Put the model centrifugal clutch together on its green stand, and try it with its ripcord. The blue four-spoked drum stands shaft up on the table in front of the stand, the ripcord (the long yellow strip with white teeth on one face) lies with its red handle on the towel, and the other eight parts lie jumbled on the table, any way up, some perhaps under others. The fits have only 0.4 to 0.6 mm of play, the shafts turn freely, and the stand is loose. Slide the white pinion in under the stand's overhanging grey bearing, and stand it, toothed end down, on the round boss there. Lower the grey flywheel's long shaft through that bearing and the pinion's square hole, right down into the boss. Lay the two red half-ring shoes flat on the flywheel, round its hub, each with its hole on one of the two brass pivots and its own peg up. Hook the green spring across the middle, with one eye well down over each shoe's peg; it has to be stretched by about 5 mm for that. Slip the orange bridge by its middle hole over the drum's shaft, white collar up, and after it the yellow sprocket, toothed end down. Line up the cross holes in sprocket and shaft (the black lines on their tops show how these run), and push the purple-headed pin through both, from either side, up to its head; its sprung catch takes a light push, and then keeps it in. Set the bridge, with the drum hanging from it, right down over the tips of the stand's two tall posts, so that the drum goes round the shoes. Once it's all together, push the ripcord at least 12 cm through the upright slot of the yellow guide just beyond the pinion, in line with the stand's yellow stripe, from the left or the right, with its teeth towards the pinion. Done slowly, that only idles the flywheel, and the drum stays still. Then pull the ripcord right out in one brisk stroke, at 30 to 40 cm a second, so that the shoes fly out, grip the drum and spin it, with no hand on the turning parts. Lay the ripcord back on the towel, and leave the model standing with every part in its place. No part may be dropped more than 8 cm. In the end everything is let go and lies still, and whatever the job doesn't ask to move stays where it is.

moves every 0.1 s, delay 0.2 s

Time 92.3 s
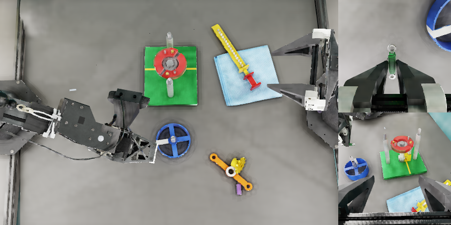C579 R547645301408535517518499598062 L470688263503600500598497482010

L522446542503486493492
L525452548504483496492
L526460553505482499492
L528469559506480502492
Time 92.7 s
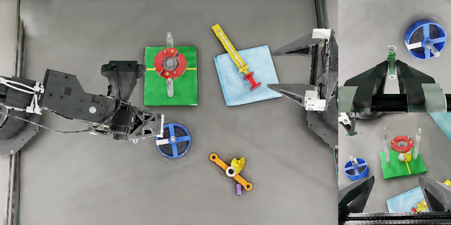C579 R547645301408535517518499598062 L478668277511599504599489499010

L531476562506479504492
L531490564506478507492
L531502564507479510492
L524517553505483511492
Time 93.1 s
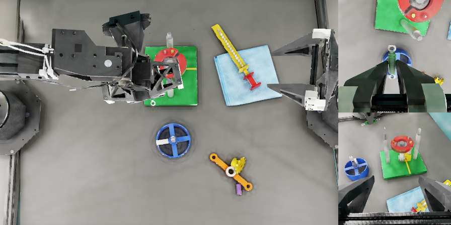C579 R547645301408535517518499598062 L488657298507599512597490524010

L518525542504486510492
L510524525503492507492
L505520513502496504492
L502512505
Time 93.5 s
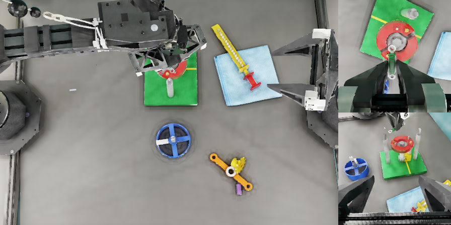C579 R547645301408535517518499598062 L494663314494598517591499541010

L501505503
L500503503
L501503502
L500503502
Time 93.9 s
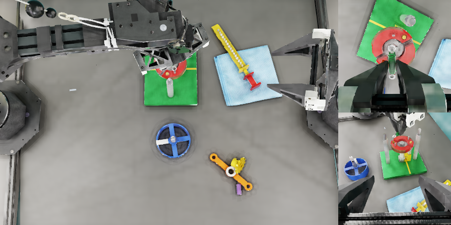C579 R547645301408535517518499598062 L495664314493598517591499542010

L500504502
L500504502
L500504502
L500503502
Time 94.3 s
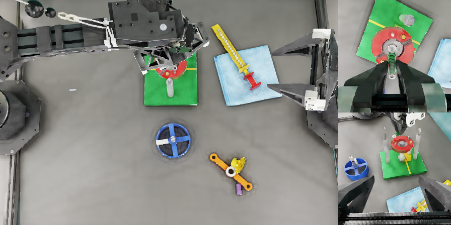C579 R547645301408535517518499598062 L495664314493598518591499542010

L500502501
hold
hold
hold
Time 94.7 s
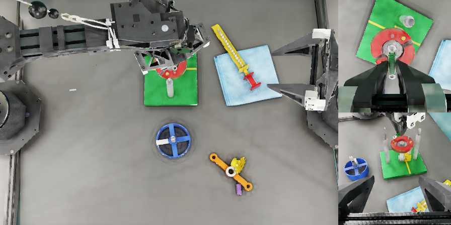C579 R547645301408535517518499598062 L495665315492598518591500542010

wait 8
L500502500
L500504500
L500508500501501499492
L499511499
L499511500
L498509499
L498506499
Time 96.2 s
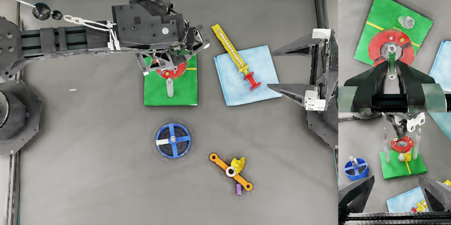C579 R547645301408535517518499598062 L495668315493598519591498542010

L498505499
L498503499
L498503499
L498502499
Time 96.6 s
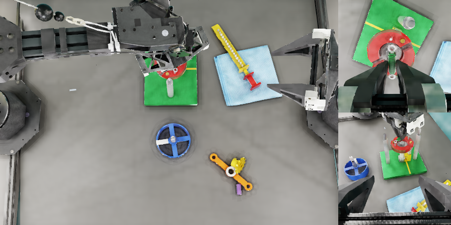C579 R547645301408535517518499598062 L495669315493598519591498542010

L498502498
hold
hold
hold
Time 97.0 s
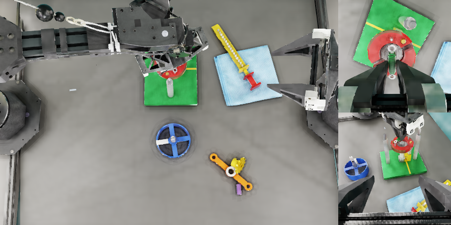C579 R547645301408535517518499598062 L495670315493598519591499542010

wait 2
L500500500
hold
L501501500
L500502500500500501492
L500504500
L500505499
L501505500
L500505500499500502492
L500506499
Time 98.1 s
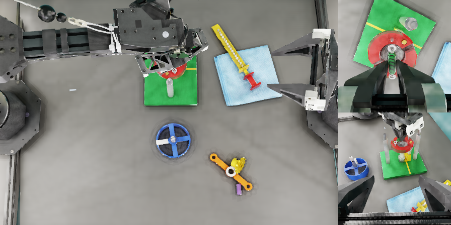C579 R547645301408535517518499598062 L495670315492598519591499542010

L500504500
L502501500
hold
hold
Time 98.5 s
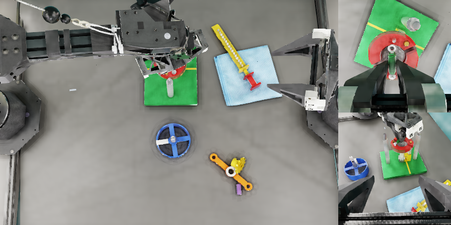C579 R547645301408535517518499598062 L494672315490598518591501542010

hold
hold
hold
hold
hold
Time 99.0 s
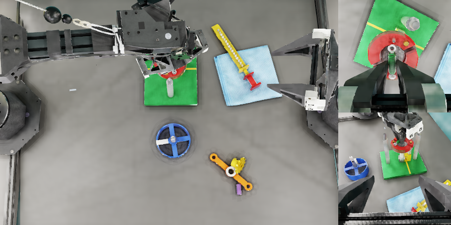C579 R547645301408535517518499598062 L495672315490598518591501542010

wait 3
L499500501
L499500502
L499500502500500499492
L499500503
L497500504500500498492
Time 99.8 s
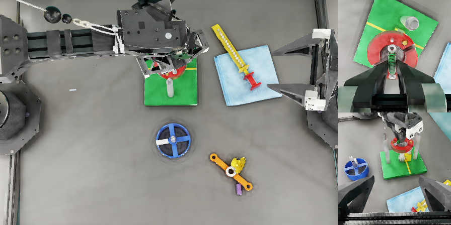C579 R547645301408535517518499598062 L495672315491598518591501542010

L496500504499500498492
L496499505
L496495505500499497492
L496495505
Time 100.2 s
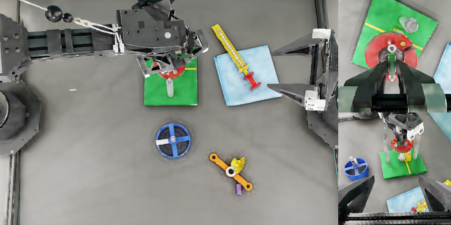C579 R547645301408535517518499598062 L495673315492598517591500541010

L496495505
L495495505
L496495505
L497496504
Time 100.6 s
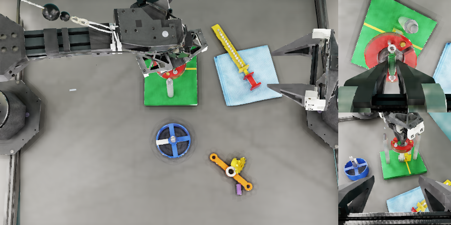C579 R547645301408535517518499598062 L495673316494598517591499541010

L498498502
hold
hold
hold
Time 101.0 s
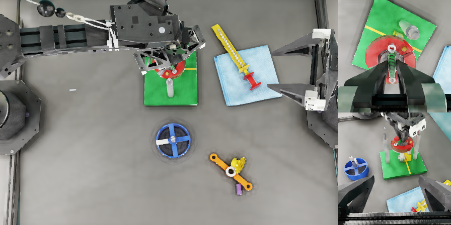C579 R547645301408535517518499598062 L494673317494598517591498542010

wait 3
L500502498
L500503499
L500504500499500501492
L500504500
L500505499
L500505500
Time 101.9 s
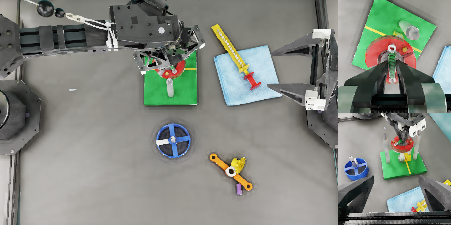C579 R547645301408535517518499598062 L494673317494598517591498542010

L500505500
L501505500
L501504500
L500504499
L500503500
L500503500
L500503501
L500502501
L501501500
L500501498
L501498497
L502497496501501500492
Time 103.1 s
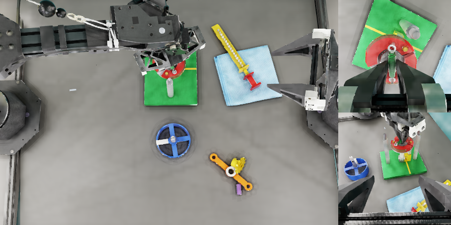C579 R547645301408535517518499598062 L494673317494598517591498542010

L502496496
L501496497
L501496497
L502495499
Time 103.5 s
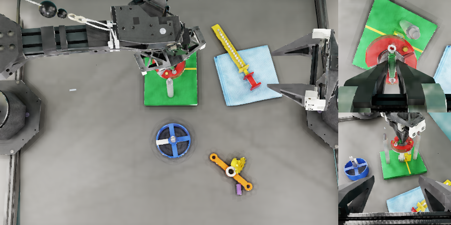C579 R547645301408535517518499598062 L494673317493598517591499542010

L501496500
L500496502
L501496502
L500496502
L500496501
L500496502
L500496501
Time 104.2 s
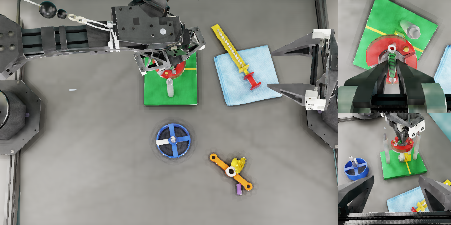C579 R547645301408535517518499598062 L494673317493598518591499541010

L500496501
L500496502
L500496501
L500497501
L500497500
L500496501
L500496500
L500497501
L501498500
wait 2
L502499499
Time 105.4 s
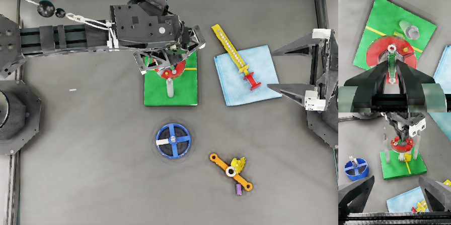C579 R547645301408535517518499598062 L494672317494598518591499541010

L502499497499500499492
L503498497
L504498495
L503499497
L501500499
L500501500
L499501501
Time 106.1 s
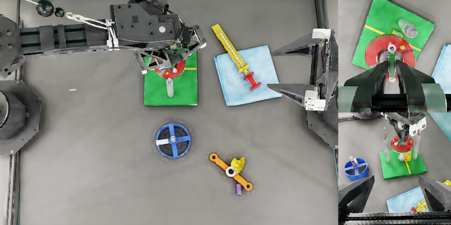C579 R547645301408535517518499598062 L494672317494598517591498541010

L499500501
hold
hold
hold
hold
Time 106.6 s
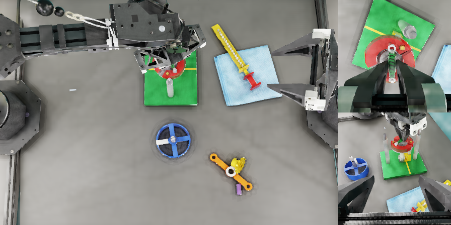C579 R547645301408535517518499598062 L494672317494598517591498541010

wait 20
L500501500
L500501501
L500502500
L500503501
L500504501499499501492
L499505500
L500506501
L500506500
L499507501
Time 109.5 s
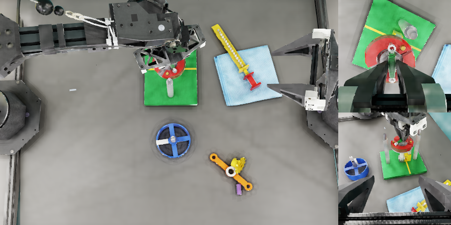C579 R547645301408535517518499598062 L494672317495598516591498541010

L500508500
L500507500
L499506500
L499507500
L499506500
